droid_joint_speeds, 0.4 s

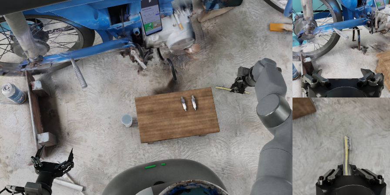R joints -4 62 -102 14 59 11 -48, 514 -429 12, 7 20 -98, 94 -33 0, 15. L joints 110 -82 -76 -136 -12 33 47, 294 340 381, 79 -20 -59, -26 -96 -3, 97. Camera 116 55 1483, 27 -4 -96, -14 -99 0

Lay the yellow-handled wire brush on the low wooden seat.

[-0.02, 0.01, 0.01, -0.05, 0.01, 0.02, -0.02, 1.00, 0.00, 0.00, 0.00, 0.00, 0.00, 0.00, 0.00, 0.00]
